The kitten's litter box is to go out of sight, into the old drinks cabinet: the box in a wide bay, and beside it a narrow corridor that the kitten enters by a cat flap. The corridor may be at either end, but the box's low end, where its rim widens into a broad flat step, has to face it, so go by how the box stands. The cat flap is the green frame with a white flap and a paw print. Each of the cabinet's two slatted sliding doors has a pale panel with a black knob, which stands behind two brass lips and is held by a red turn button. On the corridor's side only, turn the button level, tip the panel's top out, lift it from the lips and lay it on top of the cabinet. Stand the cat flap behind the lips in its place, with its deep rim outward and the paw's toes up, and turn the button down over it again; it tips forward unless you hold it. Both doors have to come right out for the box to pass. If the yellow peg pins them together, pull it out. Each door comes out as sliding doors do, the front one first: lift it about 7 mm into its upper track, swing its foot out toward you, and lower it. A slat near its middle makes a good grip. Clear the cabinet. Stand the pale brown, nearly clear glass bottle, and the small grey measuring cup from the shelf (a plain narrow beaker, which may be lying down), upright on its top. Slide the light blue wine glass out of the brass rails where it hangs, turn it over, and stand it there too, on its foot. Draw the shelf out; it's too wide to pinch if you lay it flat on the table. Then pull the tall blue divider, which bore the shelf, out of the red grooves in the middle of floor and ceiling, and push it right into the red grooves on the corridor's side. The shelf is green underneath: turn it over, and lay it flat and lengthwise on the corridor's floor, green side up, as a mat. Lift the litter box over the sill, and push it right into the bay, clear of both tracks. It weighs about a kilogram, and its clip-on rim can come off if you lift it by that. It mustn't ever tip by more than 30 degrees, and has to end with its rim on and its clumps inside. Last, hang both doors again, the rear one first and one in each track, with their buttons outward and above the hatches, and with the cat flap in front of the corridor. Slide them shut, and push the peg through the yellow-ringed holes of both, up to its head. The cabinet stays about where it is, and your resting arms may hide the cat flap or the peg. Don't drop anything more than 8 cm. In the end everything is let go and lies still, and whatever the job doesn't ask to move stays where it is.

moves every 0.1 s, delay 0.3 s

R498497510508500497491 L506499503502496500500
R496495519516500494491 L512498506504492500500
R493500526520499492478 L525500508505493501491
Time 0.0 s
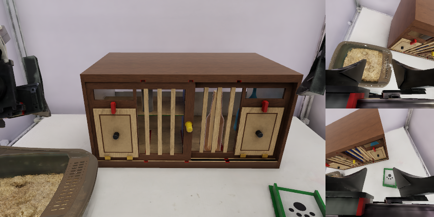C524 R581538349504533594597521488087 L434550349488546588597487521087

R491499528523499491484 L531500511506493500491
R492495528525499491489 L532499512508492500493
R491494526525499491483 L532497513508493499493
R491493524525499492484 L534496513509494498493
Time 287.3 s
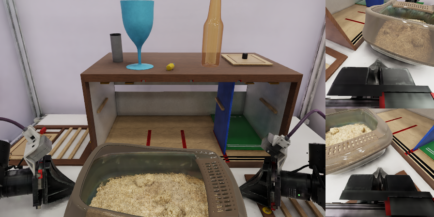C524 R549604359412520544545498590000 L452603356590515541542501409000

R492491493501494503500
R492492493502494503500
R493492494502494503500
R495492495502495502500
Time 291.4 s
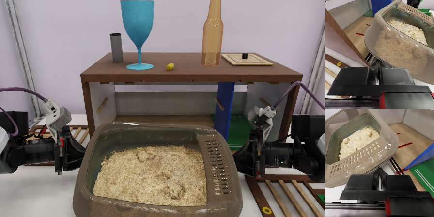C524 R542592371408515536536496593000 L459591372589512543543508410000

R478484500506486504500 L533492483498518494500
R478491495505486504500 L532499478497518494500
R479497494504486504500 L532506478496518494500
R479504494502487504500 L531512479495517494500
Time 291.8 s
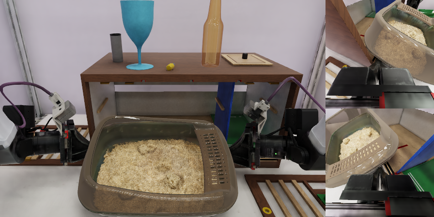C524 R542591378408515536536495593000 L459590379590512543542508410000

R480508494502488504500 L531516479495516494500
R488507499501493502500 L523513484496511496500
R496505506502498501500 L515510491497506498500
R502505509501502499500 L508508493497503499500
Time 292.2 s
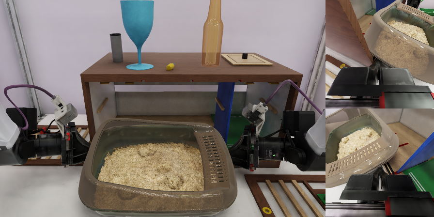C524 R542595379408516536536498593000 L458594380589514543543505410000

R509508512500505498500 L502512496496500501500
R514507506500504498500 L497512489496502500500
R519507500500502499500 L493511483496503499500
R524508496499503499500 L486510480496502499500
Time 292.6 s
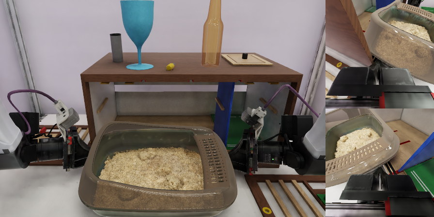C524 R542597379408516536536498593000 L459597380589514543543504410000

R528509492497503499500 L481508479496501499500
R524507483493506496500 L482504472493497502500
R519503476491509493500 L487500466491494505500
R516496467490511489500 L492495455489492508500
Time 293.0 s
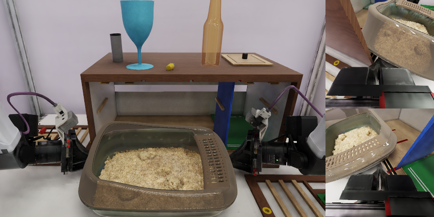C524 R546598379409516537538497593000 L457599378589516542542502409000

R517494465490514487500 L490494454489489510500
R517499469489514488500 L489500458488488509500
R516503471489513489500 L489504462488488508500
R514508475489512490500 L490508466488490507500
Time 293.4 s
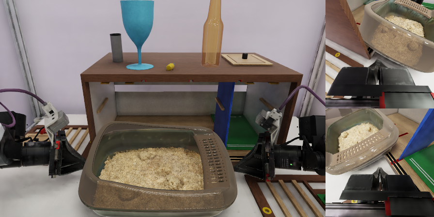C524 R551596371412522542543500590000 L453595370586522546547501412000

R512509476489511491500 L491509469488491506500
R511508480491509492500 L491508473490492506500
R509507483492507493500 L493509476491493504500
R507511488492506495500 L494513480491494503500
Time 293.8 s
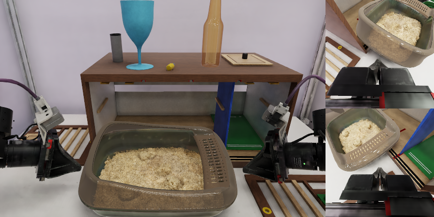C524 R554591363419531550552498585000 L451590361580530552554502416000

R506507487494505495500 L494509480493494503500
R506501486496505494500 L494504480495494504500
R505500488497505495500 L495504483496495503500
R504502493497504496500 L496507487496496502500
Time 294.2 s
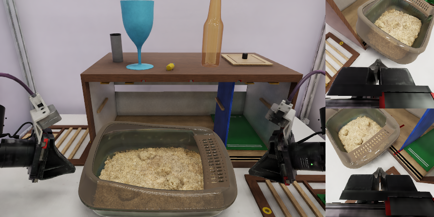C524 R555589359423536553556498583000 L450588357575535555558503419000

R504511496495503497500 L496515490494497500500
R504516496493503498500 L497518491493497500500
R504515497494503498500 L497516492494498500500
R504513498495502498500 L497515493494498500500
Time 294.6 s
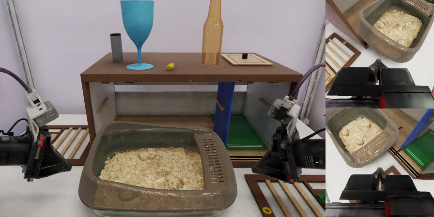C524 R556585357425537556558494581000 L449585355573536558560507421000

R503510499496502499500 L498513494495498500500
R502506499497501499500 L498508496497499500500
R501502500 L499503498
hold
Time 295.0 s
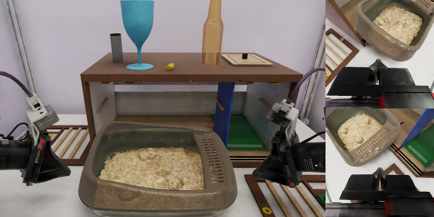C524 R556588356427540555559497581000 L448588353572539558562503421000

hold
R500498501
R500498501
R500498501
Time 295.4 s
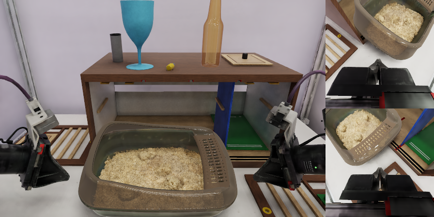C524 R557590356428542555560499580000 L448590352571540558562502422000

R500498501
R500498501
R500498501
R500498501
R500498501
R501501490496506497500 L501502489495495502500
R501504479491511494500 L501505477489489505500
R499503466488516491500 L503504464486484508500
R499505455485520490500 L505505454483481510500
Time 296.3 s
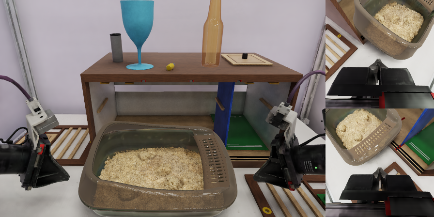C524 R557590355428542555560498580000 L448590352571540558562502422000

R503511462484519491500 L503510460483483507500
R505515461482523491500 L501514459481478508500
R505517460481527490500 L500516458480474509500
R505516468484523491500 L498516466483477507500
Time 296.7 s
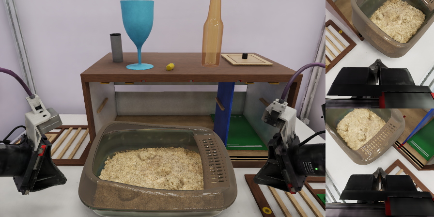C524 R553585347435547559565495576000 L450585344562547563569506428000

R497510477489523494500 L505512475488478506500
R491506490492526495500 L509513486489475504500
R477505491493525496500 L524513485490478504500
R468503496496522499500 L530509493495478502500
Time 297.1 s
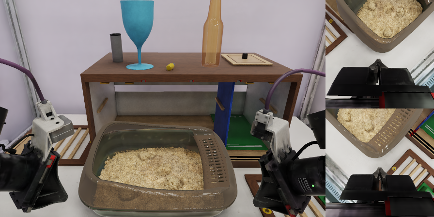C524 R550588334445560558572499569000 L455586333552557563575504434000

R468500506500525502500 L528506505499473500500
R465499511503524504500 L532499515503472496500
R467493514505521507500 L532489520507476492500
R462491513506517508500 L541483521509479488500
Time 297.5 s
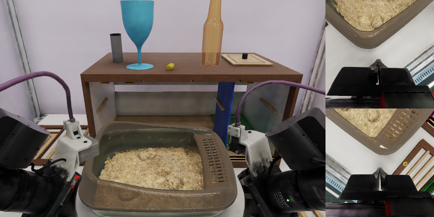C524 R542594327457572555578499563000 L464593323543571555578502437000

R460491512505516509500 L548482519509482487500
R459491510505513508500 L549483517508484487500
R465495513504509506500 L543488518507490490500
R475498518505505505500 L532493521507494491500
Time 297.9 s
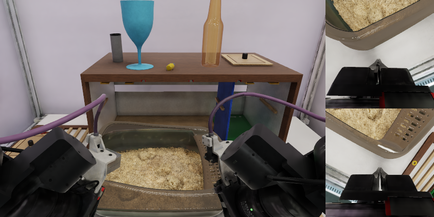C524 R533598326467575557585497553000 L471599322530576558586505449000

R484496528506504505500 L523489531508497491500
R489494535507503504500 L518486538509498492500
R492488543507503504500 L514482545509498493500
R490484546507502505500 L515478547509500493500
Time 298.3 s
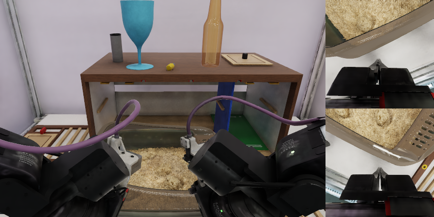C524 R525600327469576558587498550000 L480601323527576559588504453000

R489481547507501505500 L517475548509501493500
R489478552509501506500 L517472553511500492500
R489475554510502506500 L517469555513499492500
R489473555511502506500 L517467557514499492500
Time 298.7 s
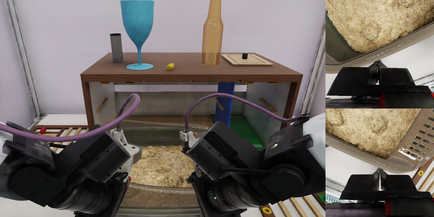C524 R525601335471576559588497548000 L479602332526576560590504456000

R489469555512502506500 L516463558514499492500
R489465556512502506500 L515459559515499492500
R489458557514502508500 L515451561517499491500
R489453558515502508500 L515446561519499491500
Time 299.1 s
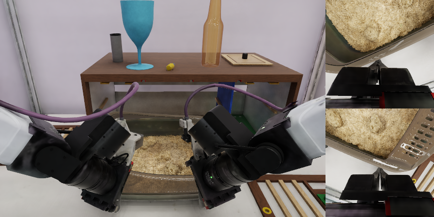C524 R526600346471576559588497547000 L479601342525576560590504456000

R487447561519502511500 L516441564522499489500
R486446561522502512500 L516439565525499488500
R488457547519502510500 L514450551522499489500
R490462544523502512500 L513454548526498487500
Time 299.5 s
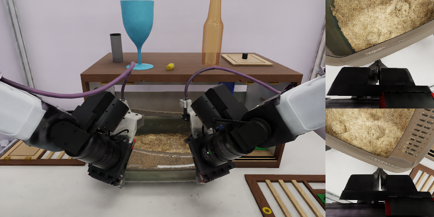C524 R525592358469571563589497546000 L480593354528572564590503457000

R492465542527503515500 L511458545531498485500
R495468543531503517500 L509460547535498483500
R499472542533503517500 L506463546538498482500
R501473541534503517500 L505461545539498482500
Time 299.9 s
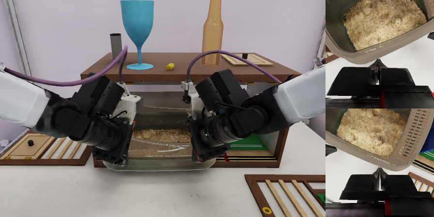C524 R523585368465561571589497546000 L481587364531562571590503458000

R502472541534503517500 L505457544540498481500
R504475538529503514500 L504459541535499483500
R504477535524503512500 L502460538530499486500
R504479532519503509500 L501462535525498488500
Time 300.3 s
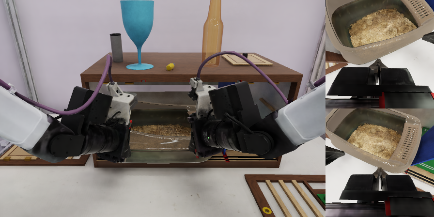C524 R522583376459538583589498546000 L481587373537542583591503458000

R505482529515502508500 L500465532521498490500
R505483528513502506500 L501467531519499491500
R504484529511502506500 L501467532517499492500
R503483531511503505500 L502466534517498492500
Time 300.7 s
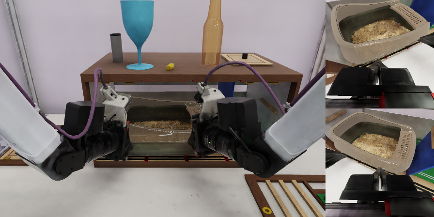C524 R523583384457522588589497545000 L481588381539526589591503459000

R503482532510503505500 L503463535517498492500
R503483531510503505500 L502463535517498493500
R504484530509503505500 L501464534516498493500
R504483524508503504500 L501464528515498493500
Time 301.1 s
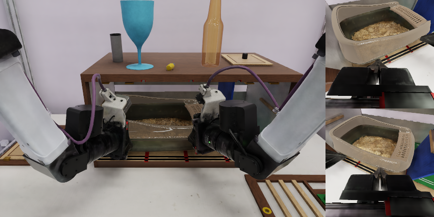C524 R523584390456516588589497545000 L480589387539521589591502459000

R504483517507503504500 L502463521514498494500
R505482516507504503500 L503460517515498494500
R505482516507504503500 L502459516515498494500
R505482516507504503500 L502459516515498493500
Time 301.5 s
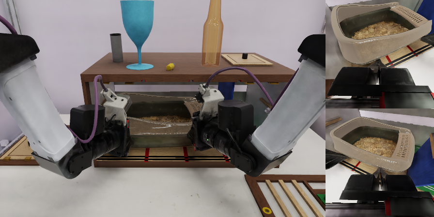C524 R523585395456514589589497545000 L480591392539520590591502460000

R505482516507504503500 L503459516515498493500
R506487506503505502500 L501464506511497495500
R508491496500505500500 L500469495507496497500
R508491481497505499500 L502470480504497498500
R508491468495505498500 L502471467501498499500
R506488464495504499500 L501476462500498499500
R501485467497503500500 L500490460497499500500
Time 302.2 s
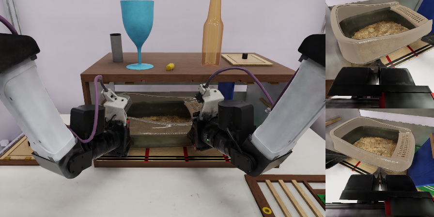C524 R524585394456515589589497545000 L480590391539520590591503460000

R503490473497503500500 L498515459490499503500
R505496476496504500500 L496531460486499505500
R506497479496504500500 L496530464486499505500
R505495483497504501500 L496525468488499504500
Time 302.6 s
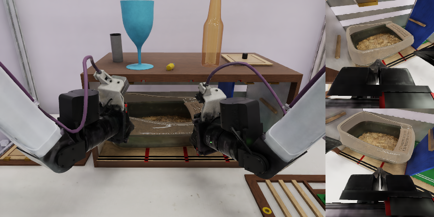C524 R523583384456521588589495545000 L482575385539510591592503460000

R505494489499504502500 L495524474489499503500
R504493491500504502500 L496524475490499503500
R503493492500503503500 L496525476490500503500
R502491490501503503500 L497524475491500502500
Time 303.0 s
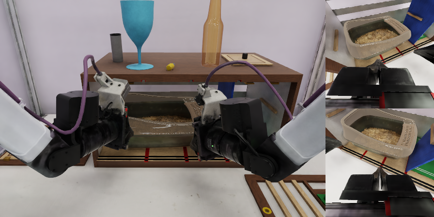C524 R523583378457526586589495546000 L482576379539515591591503460000

R502488490501503504500 L498521475491501502500
R502488490501503504500 L498519475492500502500
R503489494501503503500 L497520478492500502500
R504492496501504503500 L496522480492500502500
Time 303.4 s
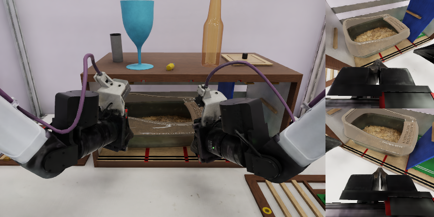C524 R523583376456527586588495546000 L482576377539517590591503459000

R504494498501504503500 L494526483492499502500
R504494499502504503500 L494526484492499502500
R503493499502503503500 L495525484492499502500
R503493499502503503500 L495524485492500502500
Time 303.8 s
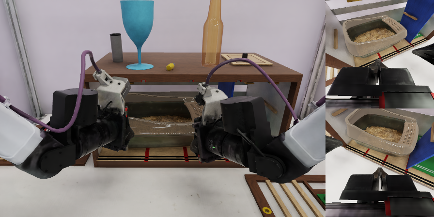C524 R523582374456527586588496547000 L483574375540516590591503459000

R502492500502503503500 L496520486493500502500
R501491501502502503500 L498512491496500501500
R500493501502501503500 L500504496
R500496501
